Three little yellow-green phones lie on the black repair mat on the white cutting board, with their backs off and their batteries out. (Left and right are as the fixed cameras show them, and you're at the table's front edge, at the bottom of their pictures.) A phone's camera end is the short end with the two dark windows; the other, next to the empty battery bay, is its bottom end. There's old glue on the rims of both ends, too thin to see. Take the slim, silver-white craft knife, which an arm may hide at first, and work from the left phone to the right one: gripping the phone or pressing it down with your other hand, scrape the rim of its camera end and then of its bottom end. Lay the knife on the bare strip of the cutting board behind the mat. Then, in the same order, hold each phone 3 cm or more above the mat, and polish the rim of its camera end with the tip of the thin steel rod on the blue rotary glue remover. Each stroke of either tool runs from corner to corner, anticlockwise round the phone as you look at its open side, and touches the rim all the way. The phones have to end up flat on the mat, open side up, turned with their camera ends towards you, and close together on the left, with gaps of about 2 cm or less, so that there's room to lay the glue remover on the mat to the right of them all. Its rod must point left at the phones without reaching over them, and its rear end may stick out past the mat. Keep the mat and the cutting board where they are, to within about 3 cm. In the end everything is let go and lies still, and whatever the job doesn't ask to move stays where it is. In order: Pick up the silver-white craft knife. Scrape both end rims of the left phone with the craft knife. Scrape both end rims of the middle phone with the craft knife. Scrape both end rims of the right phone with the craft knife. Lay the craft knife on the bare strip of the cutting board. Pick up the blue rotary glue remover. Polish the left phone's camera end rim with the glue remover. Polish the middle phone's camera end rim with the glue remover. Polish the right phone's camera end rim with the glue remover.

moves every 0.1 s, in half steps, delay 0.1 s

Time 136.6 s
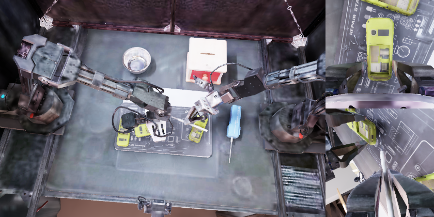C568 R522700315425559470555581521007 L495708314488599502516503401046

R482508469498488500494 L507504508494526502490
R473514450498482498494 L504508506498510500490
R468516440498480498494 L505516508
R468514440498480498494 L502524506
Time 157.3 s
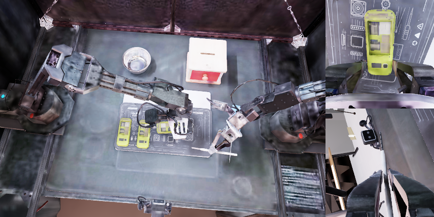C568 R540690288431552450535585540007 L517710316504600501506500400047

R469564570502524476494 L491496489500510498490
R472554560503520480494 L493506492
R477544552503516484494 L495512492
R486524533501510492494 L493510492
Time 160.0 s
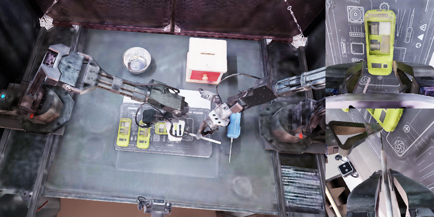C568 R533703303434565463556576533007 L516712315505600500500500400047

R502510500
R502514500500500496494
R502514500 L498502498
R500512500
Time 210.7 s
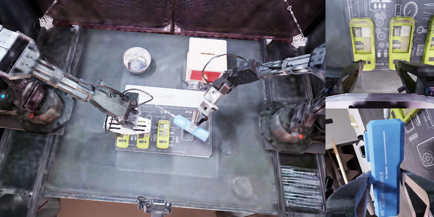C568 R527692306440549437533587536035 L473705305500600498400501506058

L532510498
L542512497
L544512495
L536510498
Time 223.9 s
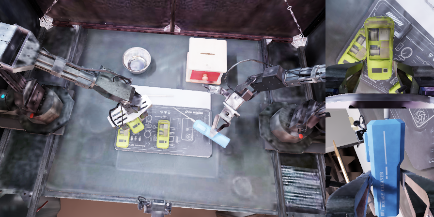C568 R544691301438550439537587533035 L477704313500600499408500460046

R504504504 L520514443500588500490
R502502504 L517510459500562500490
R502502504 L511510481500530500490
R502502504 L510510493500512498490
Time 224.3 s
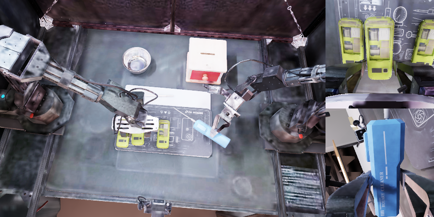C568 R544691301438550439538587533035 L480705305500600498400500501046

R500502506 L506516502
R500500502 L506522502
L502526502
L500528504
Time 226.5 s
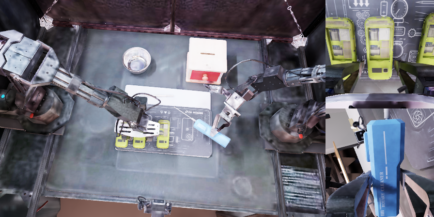C568 R544691301438550440538587532035 L480713304500600499400500505053

L510462499
L512446499
L516446497
L518454497
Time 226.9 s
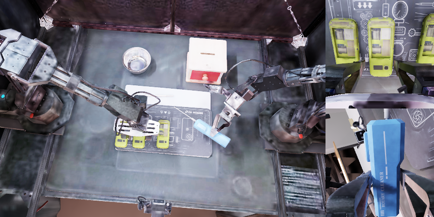C568 R544691301438550440538587532035 L480709305498600499400498506051

L536468498
L552478497498496494500
L554486500
L546494501
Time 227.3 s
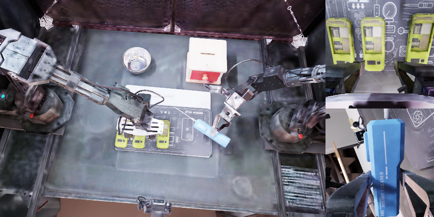C568 R544691301438550440538587532035 L484706304499600499400499505051

L532494500
L518492501
L514488499
L512490499
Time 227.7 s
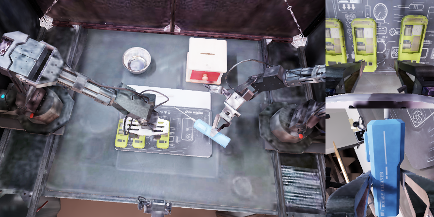C568 R544691301438550440538587532035 L488706304499600499400499505051

L512490499
L512492499
L508492501
L506494500
hold
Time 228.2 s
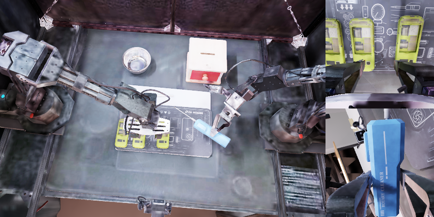C568 R544691301438550440538587532035 L489705304500600498400500504051

hold
hold
hold
L506500500500500500512
L510502499500500500512
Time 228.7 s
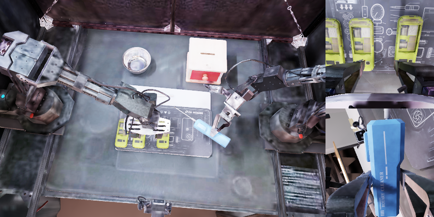C568 R544691301438550440538587532035 L489705304500600498400501504056

L524508500500500502508
L536510500
L546512501
L550512501
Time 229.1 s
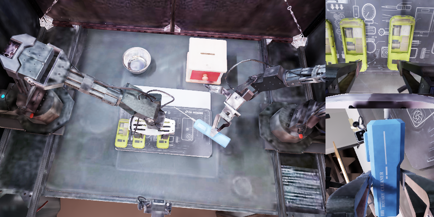C568 R544691301438550440538587532035 L494706304500600498400500504063

L546512501
L540508499
L526506498
L516502499
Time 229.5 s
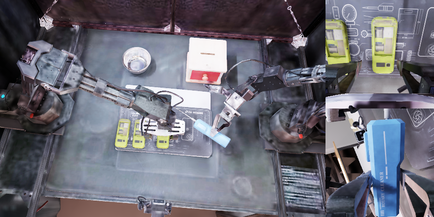C568 R544691301438550440538587532035 L502708304500600498400500504063

L508506497
L504508500
L502512500
L502514500
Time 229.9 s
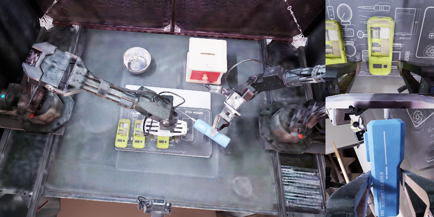C568 R544691301438550440538587532035 L503709304499600498400499504063

L500516498
L498516500
L496516500
L496512502
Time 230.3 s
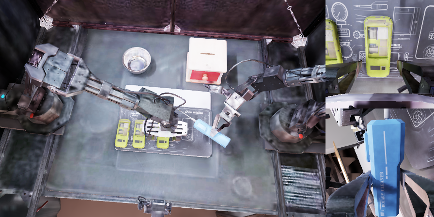C568 R544691301438550440538587532035 L504712304500600498400500504063

L492510501
L492506501
L492506503
L492504501
L492506501
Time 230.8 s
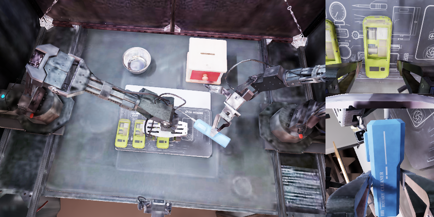C568 R544691301438550440538587532035 L504712304500600498400500504063

L494502500
L496502500
hold
hold
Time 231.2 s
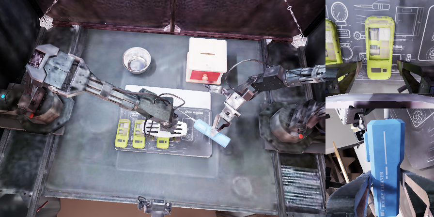C568 R544691301438550440538587532035 L503713304500600498400500504063

hold
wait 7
L500498500500500500460
L500498500502500500460
L500498500500500500460
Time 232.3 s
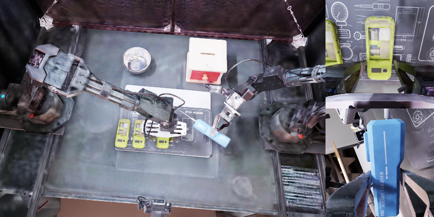C568 R544691301438550440538587532035 L503713304499600498400500504048

L500498500500500500460
L500498498500500498460
L500498500500500498460
hold
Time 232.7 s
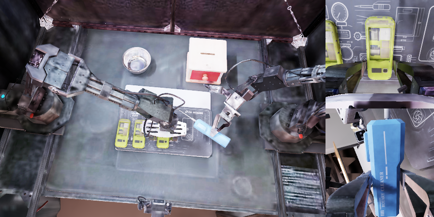C568 R544691301438550440538587532035 L503713304500600498400500504046

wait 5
L500496500
L502492500
L502476498
L502464498
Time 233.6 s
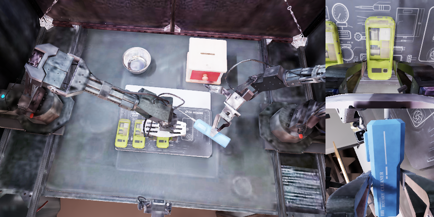C568 R544691301438550440538587532035 L503713305500600499400500504046

L502444502500496498490
L504430502498492496490
L487432515498468496490
L472442532500446496490
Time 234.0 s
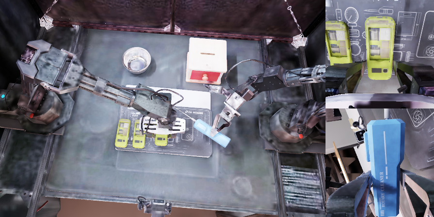C568 R544691301438550440538587532035 L501705305499600499400499500046

L444466558500412498490
L423484577500388502490
R490502501 L412496586498376500490
R480502499500496500490 L408502588498372500490
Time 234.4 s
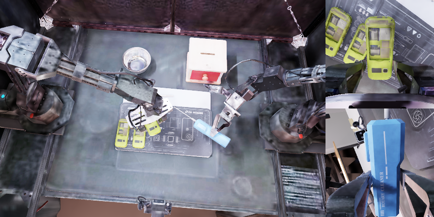C568 R544691301437550440539587532035 L488698317501600499422501437046

R456506499500490500490 L415510580498380500490
R436506496500486502490 L420518569498392502490
R420508495502484504490 L443522548498424502490
R411508494502484506490 L460524533498450504490
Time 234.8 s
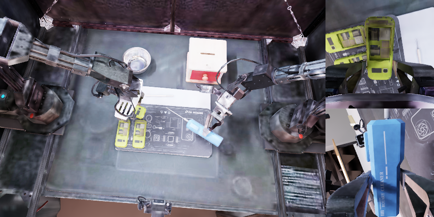C568 R536692302440550437537587533035 L476698329503600500474501403046

R416508496503486508490 L479520515498474504490
R422508495503488508490 L488516505498488506490
R442502496502490506490 L496512500500496504490
R460500495502492506490 L496510500
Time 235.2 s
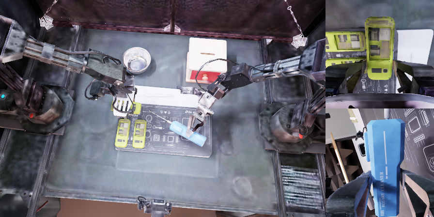C568 R523694302443549433532587536035 L473699332503600500489501401046

R478498495502496504490 L496512500
R488496495 L496512500
R494494494 L498510500
R494496496 L498510498
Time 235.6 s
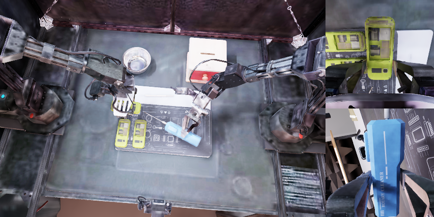C568 R520695302444548433531588537035 L473700332502600501489501401046

R494496496 L498506498
R494496496 L500504498
R496498496
hold
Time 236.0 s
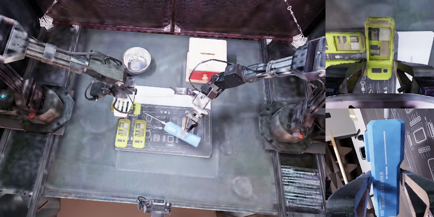C568 R519695301444548433530588538035 L472701332501600501490501401046

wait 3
R496498500
R496500500
R488504503
R482506505500498500490
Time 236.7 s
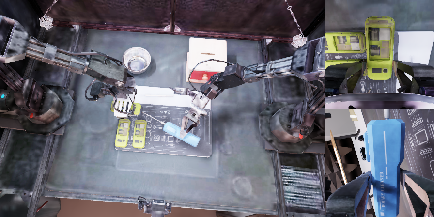C568 R518694301444548433529588538035 L472701332501600501490501401046

R482508503
R484508501
R490506501
R496504500
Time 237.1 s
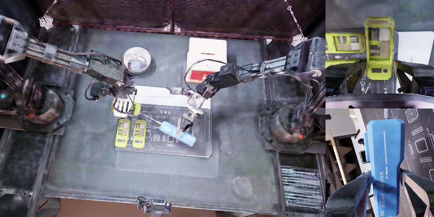C568 R515695302444548432529588539035 L472701332501600501490501401046

R500504498
R502506500
R502508500
R502510500
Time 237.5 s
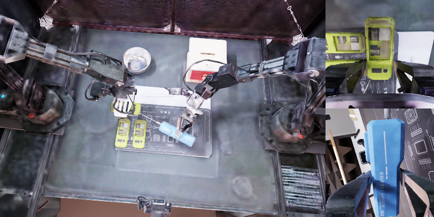C568 R515696302445548432529588539035 L472701332501600501490501401046

R500508500498500498490
R502506500
R502504500
R502504500
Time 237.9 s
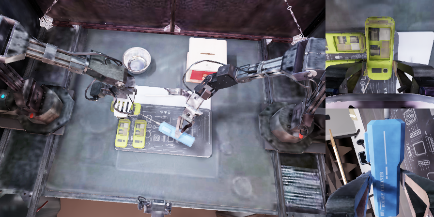C568 R514697302445548432528588538035 L472701332501600500490501400046

R504504500
R504504500
R504504500
R504504500
R502504502
R504504500
R504504500
R502504502
R502504502
hold
R502504502
hold
R502504500
hold
R502500500
R502500502
R502500504
R502498506500502498490
R501498510
R501498512500504498490
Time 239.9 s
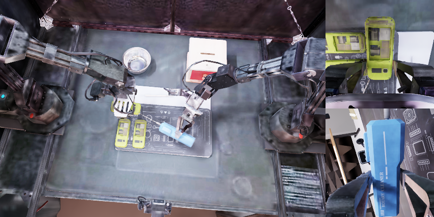C568 R515697302445548432529588539035 L472701332501600501490501400046

R499496514
R497494516500506500490
R497496520500508500490
R497496522500508500490
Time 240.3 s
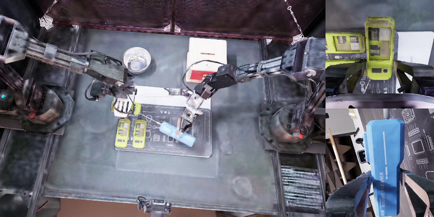C568 R515697302445548432529588539035 L472701332501600501490501400046

R497496522500508500490
R498496524500508500490
R496496526500510500490
R496496526500510500490
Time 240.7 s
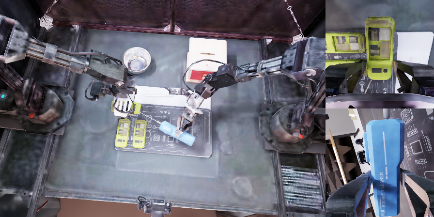C568 R515697303445548432529587538035 L472701332501600501490501400046

R496498528500510500490
R496494526500508502490
R496496528500510502490
R496496526500508502490
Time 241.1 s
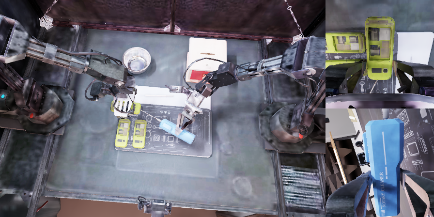C568 R515698305444549433531587538035 L472701332501600500491501400046

R495494522500508502490
R495494522500508502490
R496494524500508502490
R496494526500508502490
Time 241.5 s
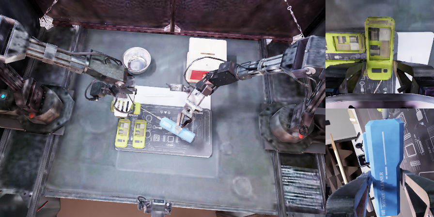C568 R515698306443548434531587537035 L472701332501600501491501400046

R496496526500508502490
R494494526500508502490
R496496524500508502490
R495496522500506502490
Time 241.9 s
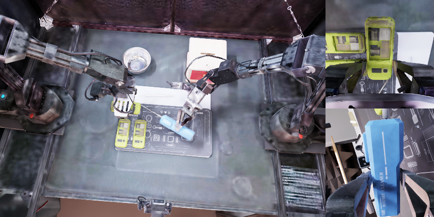C568 R515698308442548435532588536035 L472701332501600501491501400046

R495496522502508502490
R495494522502506502490
R505488518500506502490
R515482515500508502490
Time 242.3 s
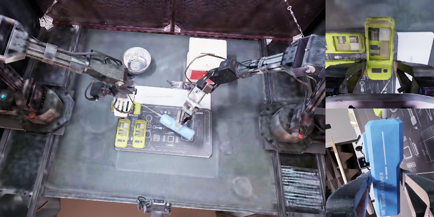C568 R515698309441549435532587536035 L472701332501600501490501400046

R540472503500508502490
R557462490502506504490
R571454475505504508490 L502500504500502500490
R580458465502502506490 L504502500500508502490
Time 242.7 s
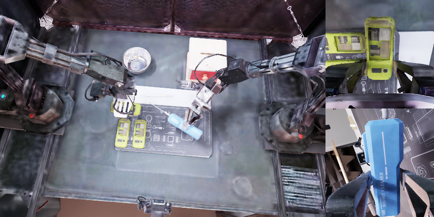C568 R524696308440550437537587534035 L472701331501600500490500401046

R566470470 L519504485500532502490
R547482481502500504490 L530506468500556502490
R523488490 L543510447500584504490
R506488500502502506490 L554512432498600504490
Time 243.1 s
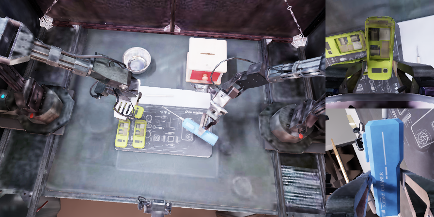C568 R535693303441551437538586533035 L476701328501600500465500406046

R498488502500502506490 L561514428498606502490
R494488504503502508490 L561514426498606500490
R494488504503500508490 L559514426500606500490
R492488505503500508490 L559512428500604498490
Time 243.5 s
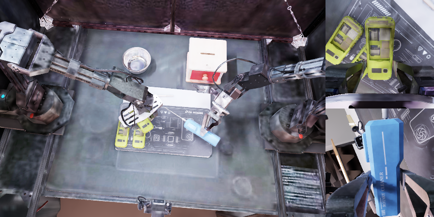C568 R536693303441551438539586533035 L486703315499600499414499449046

R494490502502500506490 L552510438500586498490
R496492502 L545508451500570498490
R496494502 L528508470500542498490
L517504485500522498490
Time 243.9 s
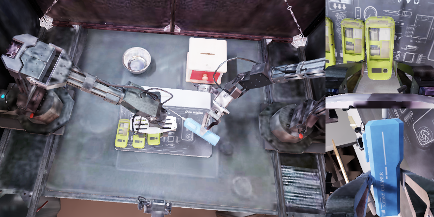C568 R536692303439550438537587534035 L495706305499600498400499498046

L510508493500508498490
L506514496
L506518498
L502524500
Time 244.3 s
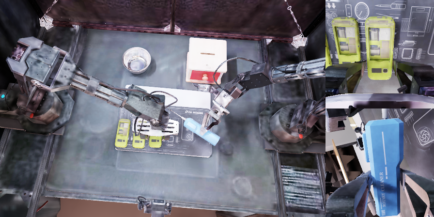C568 R536692303439550438537587534035 L496707304499600498400500504046

L500524500
L498524500
L494520502
L494516502
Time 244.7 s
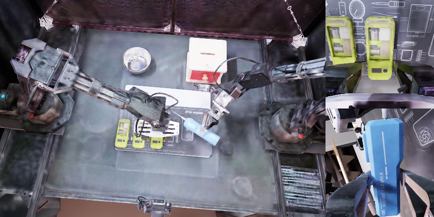C568 R536692303439550438537587534035 L497711303501600498400501504046

L494510502
L494508502
L494506500
L494506502
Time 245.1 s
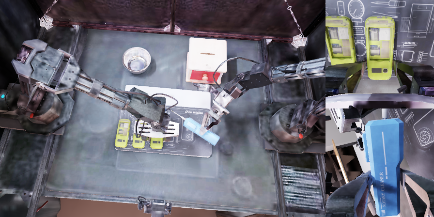C568 R535692303439550438536587534035 L497712303500600498400501504046

L496504502
L494506502
L496504502
L496504502
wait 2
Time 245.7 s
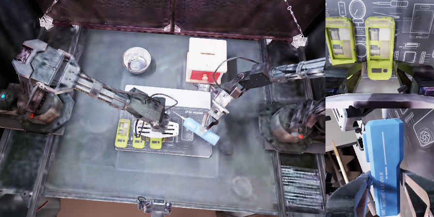C568 R535692303439550438536587534035 L496712304500600498400500504046

hold
hold
L504498500500500500514
L508498499500500500505
L508486499
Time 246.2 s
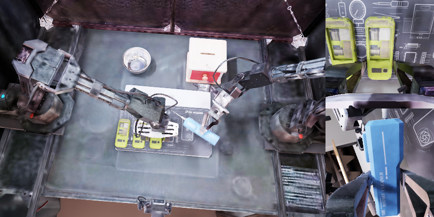C568 R535692303439550438536587534035 L496713304499600498400499504054

L510472497
L510454499
L510434497
R502502500500498498490 L510422499500500494500
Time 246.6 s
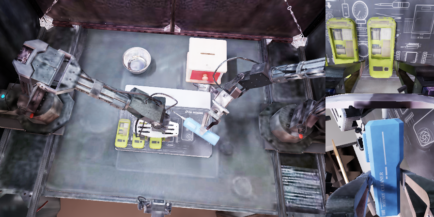C568 R535692303439550438536587534035 L495710304497600499400497505051

R504504500504494498490 L508420497497498492500
R508506499509488491490 L482426503500494494500
R512510499515484487490 L460428507500488494500
R514512499523478484490 L421434517500482498500
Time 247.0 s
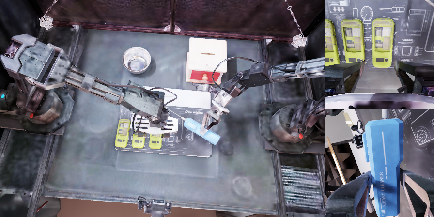C568 R536692304443554438538584538035 L494700305499600499400499503051

R514512497529474484490 L393438523500478500500
R516514493533472484490 L380442528500476500500
R516514495537470483490 L374446529500476500500
R516514497539472485490 L370456529500476498500
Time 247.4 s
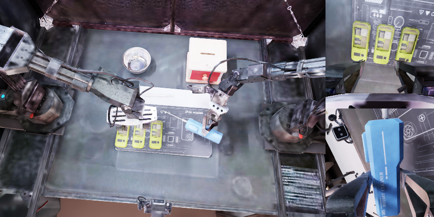C568 R539695304459569441541572556035 L475690309499600499400499490051

R516514499539472487490 L370462531500474498500
R514512499541474489490 L385476526498478496500
R512510501544474491490 L403488523498482498500
R512510501544474493490 L437500514500488502500
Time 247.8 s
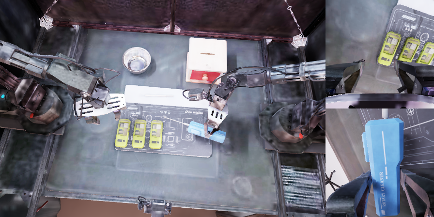C568 R543698304477587456536550579035 L452683314502600498403502475051

R512512501544474495490 L462508507500492504500
R508512503544476499490 L482510503502496504500
R508510501544474501490 L492508501
R506510502542474503490 L496506500
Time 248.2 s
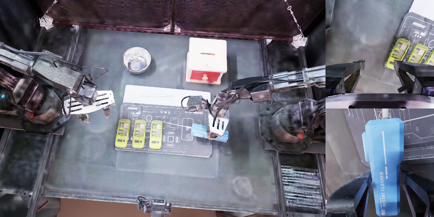C568 R546701305485595474527529592035 L448683315502600498404501473051

R506510502542474505490 L498504500
R504512500537476508490 L498504500
R506516500533478508490 L500506500
R508520499522486505490 L498504500
